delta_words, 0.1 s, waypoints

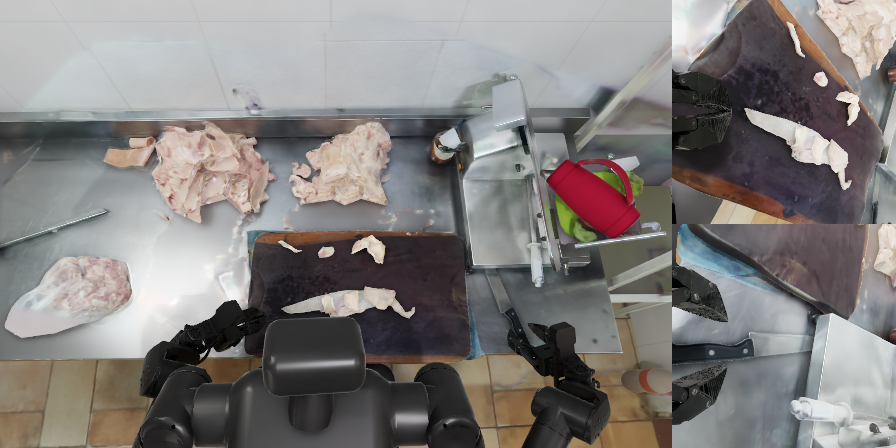R 519 1291 172, -17 77 62, 97 0 26, 51. L -180 1240 195, 56 74 36, 54 0 -84, 0. Camera 1343, 1 94 35, 100 -1 0

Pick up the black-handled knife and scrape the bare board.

R down 26 away 34 cw 1 close 5 L right 0 tipaway 0
